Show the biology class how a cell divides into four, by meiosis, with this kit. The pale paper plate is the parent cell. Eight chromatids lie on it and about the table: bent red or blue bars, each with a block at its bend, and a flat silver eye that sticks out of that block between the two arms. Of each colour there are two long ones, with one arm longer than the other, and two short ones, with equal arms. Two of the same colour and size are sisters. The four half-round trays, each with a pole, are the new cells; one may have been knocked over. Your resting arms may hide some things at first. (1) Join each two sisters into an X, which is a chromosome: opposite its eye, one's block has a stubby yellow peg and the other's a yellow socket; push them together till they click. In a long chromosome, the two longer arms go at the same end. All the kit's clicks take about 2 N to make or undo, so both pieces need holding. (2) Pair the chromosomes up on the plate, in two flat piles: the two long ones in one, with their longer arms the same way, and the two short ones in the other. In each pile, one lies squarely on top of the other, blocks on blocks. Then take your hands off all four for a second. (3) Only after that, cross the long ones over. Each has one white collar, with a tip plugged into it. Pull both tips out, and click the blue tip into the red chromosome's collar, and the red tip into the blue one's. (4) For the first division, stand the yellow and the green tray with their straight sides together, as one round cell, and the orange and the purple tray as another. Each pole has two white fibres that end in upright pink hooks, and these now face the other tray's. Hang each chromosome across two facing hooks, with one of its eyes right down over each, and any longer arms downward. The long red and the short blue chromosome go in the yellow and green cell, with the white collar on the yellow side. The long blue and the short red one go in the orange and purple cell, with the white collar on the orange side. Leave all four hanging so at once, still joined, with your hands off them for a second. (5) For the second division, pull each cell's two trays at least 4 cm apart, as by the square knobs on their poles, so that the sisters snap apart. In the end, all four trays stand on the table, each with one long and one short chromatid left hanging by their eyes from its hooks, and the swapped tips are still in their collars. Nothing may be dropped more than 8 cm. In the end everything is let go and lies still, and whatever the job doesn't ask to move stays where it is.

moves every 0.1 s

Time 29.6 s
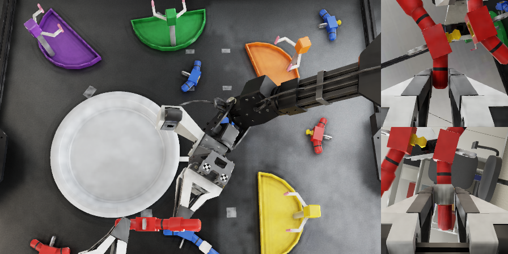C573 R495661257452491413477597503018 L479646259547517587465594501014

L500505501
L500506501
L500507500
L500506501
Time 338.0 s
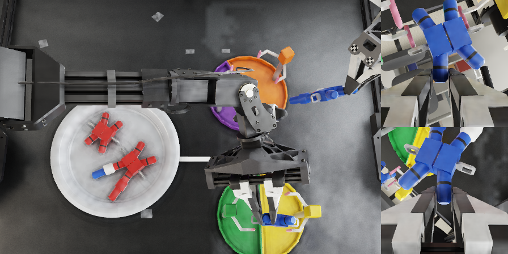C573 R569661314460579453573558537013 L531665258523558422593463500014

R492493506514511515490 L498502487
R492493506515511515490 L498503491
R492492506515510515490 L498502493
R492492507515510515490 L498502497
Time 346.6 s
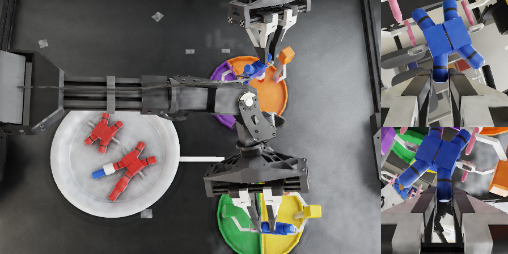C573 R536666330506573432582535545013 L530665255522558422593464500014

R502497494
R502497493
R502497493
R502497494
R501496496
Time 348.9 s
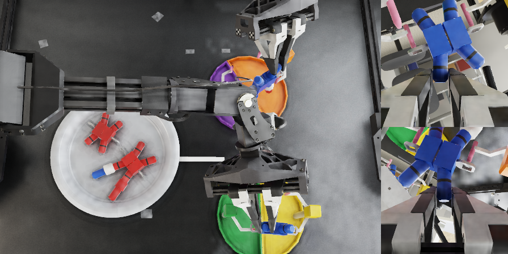C573 R539664323510571430580536548013 L530666255523558422593462500014

R502501494 L498511498
R500501496 L499512498
R499501498 L498515498
R499501498 L498514498
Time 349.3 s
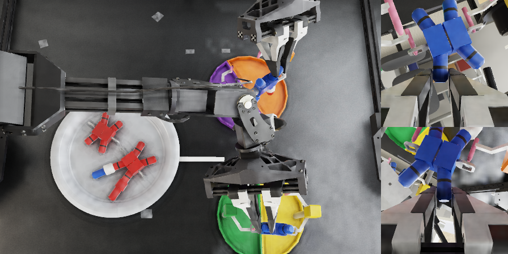C573 R540663323510571430580536548013 L531667255523558422593462500014

R499501499 L498512499
L498510499
L498509499
L499507499
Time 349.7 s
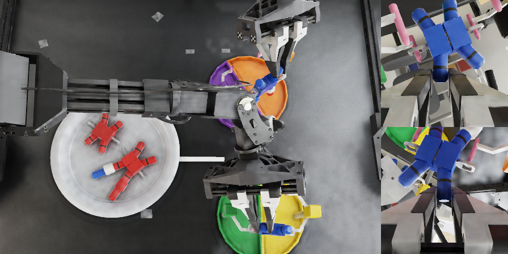C573 R540663322510571430580536548013 L530669255522558422593463499014

L499504499
hold
hold
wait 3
R500503500 L500500500500500500514
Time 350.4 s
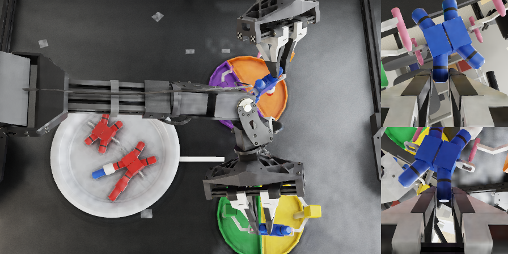C573 R539664322511571430580536548013 L530670255522558422593463499015

R500505500500501501490 L500500500500500500511
R500505499499502501490 L500500499500500500508
R501506499
R501505499
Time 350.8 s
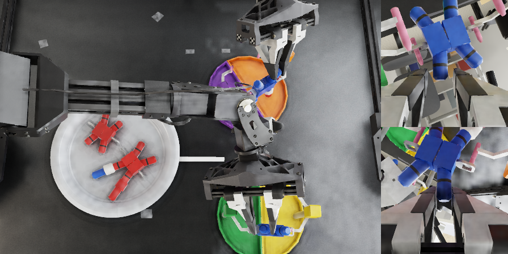C573 R539665322509571430580536548013 L530670254522558422593463499024

R501505499
R501506500499502500490
R501506500
R500507500 L499498510
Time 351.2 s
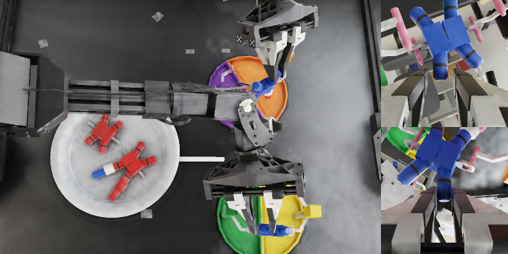C573 R539666322508571430580537547013 L530670254522558421593463499024

R501508500 L498495518
R501509501 L491487526504500499513
R501510500 L486478533509501497513
R501507501 L479467529513502494508
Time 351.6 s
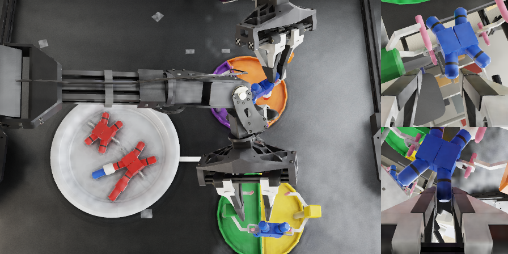C573 R539668322508571430580537547013 L526669261520563425593464495036

R502505500 L474459523516503493500
R501503500 L476465516514503494500
R502503500 L474469515515503494500
R502503501 L469474516516503494500
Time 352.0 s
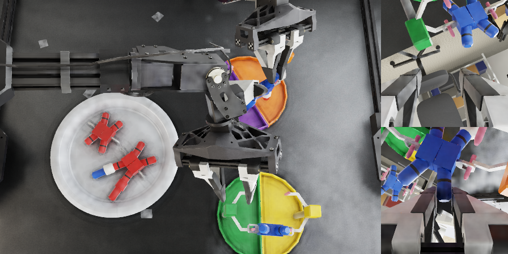C573 R539669322508571430580537547013 L518661267521572434591461487037

R502503501 L472476514514503494500
R501502500 L470480514515503494500
R501502501 L466485515516504495500
L469487514515504495500
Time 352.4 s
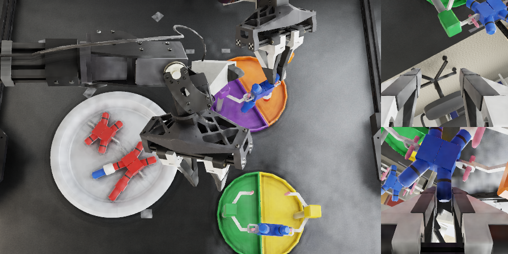C573 R539669321508571430581537546013 L506655272523583448588460475037

L468490516515504495500
L466493516516504494500
L469494516515503495500
L468497515515503495500
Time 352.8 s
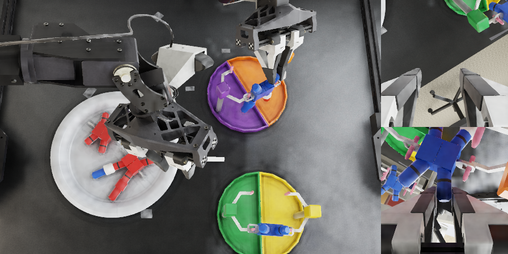C573 R539669322508570429581537546013 L494653277525589462585461465037

L465501518516503495500
L469501516515503495500
L469504517515504495500
L468509518517504495500
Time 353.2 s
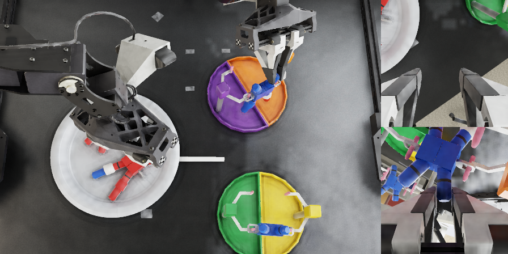C573 R539669322508570429581537546013 L483654283529593476581463455037

L470510516515504496500
L472514516516504496500
L471519517517503496500
L474519515515503497500
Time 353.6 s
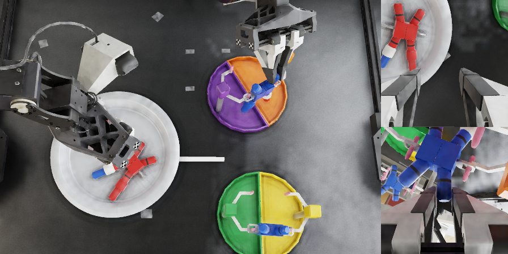C573 R539669322508570429581537546013 L472659287533594492577468445037

L476522515515503497500
L475526516517503496500
L478526514516503497500
L479528513516504497500
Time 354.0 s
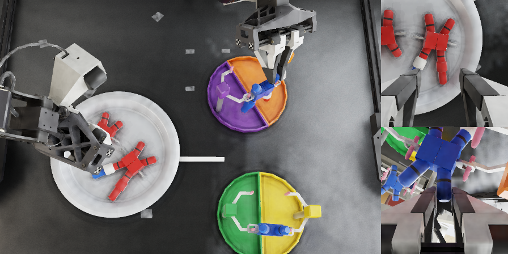C573 R539669322508570429581537546013 L463666292538592507575474439037

L480531515517504497500
L482529513516504497500
L483530512516505497500
L482533512517506497500
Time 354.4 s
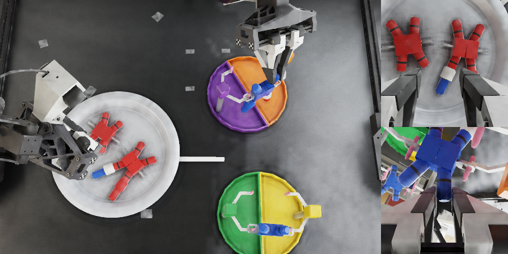C573 R539669322508570429581537546013 L456676296542588521572481433037

L488525509514505498500
L489523508513506499500
L489524509513505499500
L490522507511505500500
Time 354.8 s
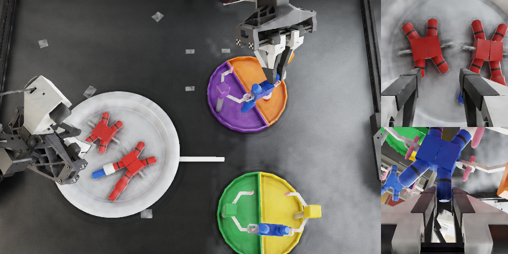C573 R539669322508570429581537546013 L452683298547583531570487429037

L491519506510505500500
L491518506510504501500
L492517505509504501500
L493515505508504502500
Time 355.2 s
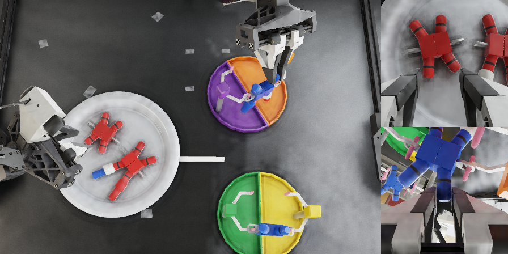C573 R539669322508570429581537546013 L450688299550579536568491427037

L493513505507503502500
L493512505507503502500
L493512504507503501500
L493512505507502501500
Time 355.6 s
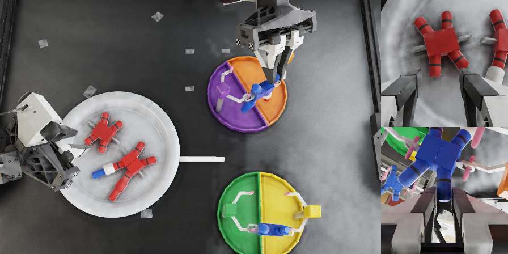C573 R539669322508570429581537546013 L448691300551577539567494426037

L494510504506503502500
L495508504505502503500
L497506504503501502500
L498504503503501502500
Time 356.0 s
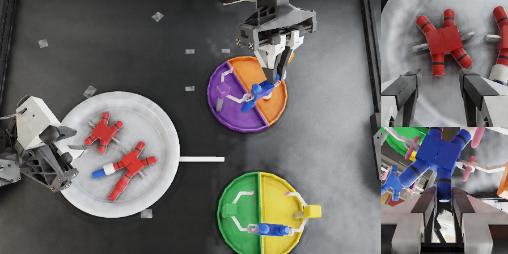C573 R539669322508570429581537546013 L448692300551576540566495425037

L496505503503501503500
L497505503503501503500
L498503502
L498502502
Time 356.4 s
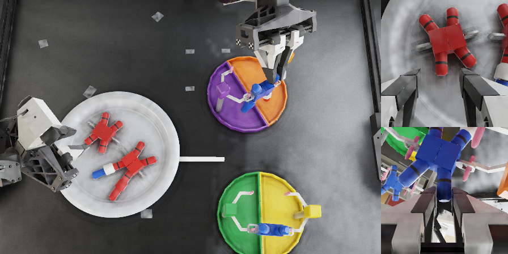C573 R539669322508570429581537546013 L447693301550576541565498424037

hold
hold
hold
hold
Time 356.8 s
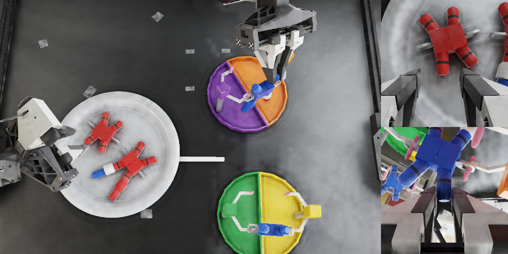C573 R539669322508570429581537546013 L447693301550576542565499424037

R500500500500500500514 L500500500499500500490
R500500500500500500511 L500501500499500500490
R500500501500500500508 L500500500500499499494
hold
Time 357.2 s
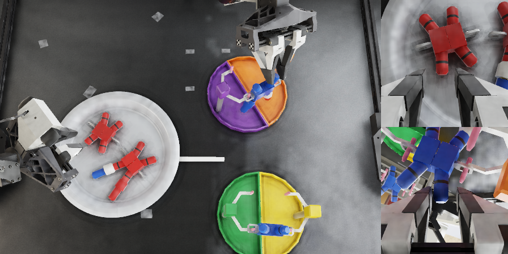C573 R540670322508570429581536546023 L447693301550576542565499424028

R499498499
R499498500
R499497500 L503505501
R499498499 L506511502500499500500
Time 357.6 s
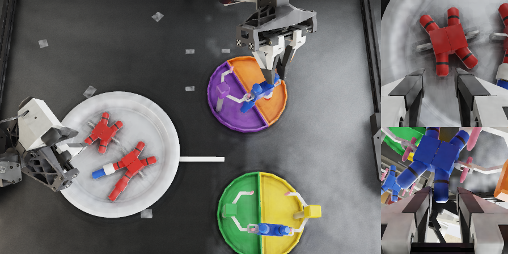C573 R540670322508570429581537546023 L447694301550576542565498424028

R497495507 L505509501
R495491515 L504504501
R491486524501498504513 L504500500
R489485529502496506513 L504499500
